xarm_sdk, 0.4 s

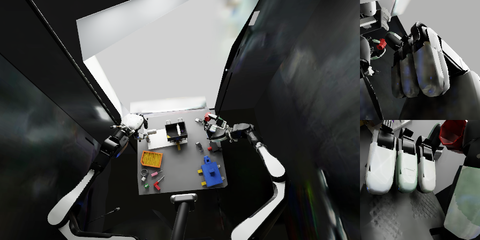R 581 -142 131, 96 20 -22, 30 -60 74, 29, tips 47 95 69, 52 43 77, 23 78 2, 36 76 -13, 48 75 -28. L 491 188 197, -2 -75 -66, 99 -12 11, 22, tips 30 -100 64, 34 -56 69, 9 -85 -1, 27 -83 -16, 40 -82 -29. Camera 74 8 1189, 43 0 -90, -4 -100 -2
right.set_servo_cartesian([581.1, -142.3, 130.6, 106.2, -39.3, 91.6])
right.set_gripper_position(257)
right.move_thumb(47.4, 94.9, 69.5)
right.move_index(52.4, 42.9, 76.8)
right.move_middle(22.7, 77.7, 1.6)
right.move_ring(36.1, 75.7, -13.4)
right.move_little(48.4, 74.8, -28.5)
left.set_servo_cartesian([490.6, 187.8, 196.7, 170.3, 47.6, 75.7])
left.set_gripper_position(190)
left.move_thumb(29.7, -100.1, 64.3)
left.move_index(34.3, -55.5, 69.3)
left.move_middle(9.4, -85.1, -1.2)
left.move_ring(26.6, -82.7, -16.3)
left.move_little(39.6, -81.6, -28.6)

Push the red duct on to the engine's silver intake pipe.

right.set_servo_cartesian([578.5, -132.8, 144.2, 95.2, -29.7, 106.4])
right.set_gripper_position(0)
right.move_thumb(47.4, 95.1, 69.5)
left.set_servo_cartesian([491.0, 191.7, 198.6, 170.0, 47.6, 75.9])
left.set_gripper_position(242)
left.move_thumb(29.7, -99.5, 64.2)
left.move_index(34.3, -55.9, 69.2)
